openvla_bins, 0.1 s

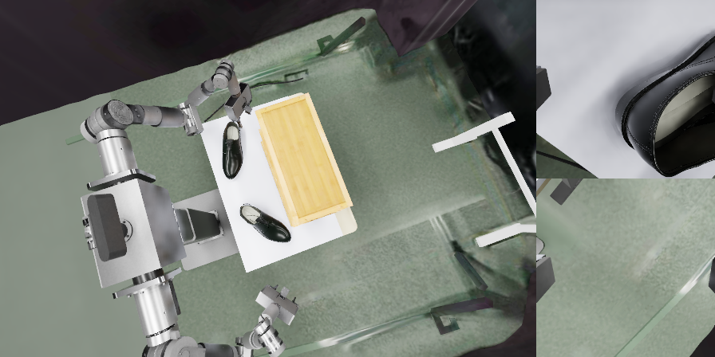R 72 489 1141, 31 5 95, 83 46 -30, 80. L -113 -288 1294, 16 48 86, -44 82 -38, 80. Camera 1358, 1 -17 -99

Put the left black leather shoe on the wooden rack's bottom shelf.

128 128 128 128 128 128 254 126 132 127 130 141 153 255
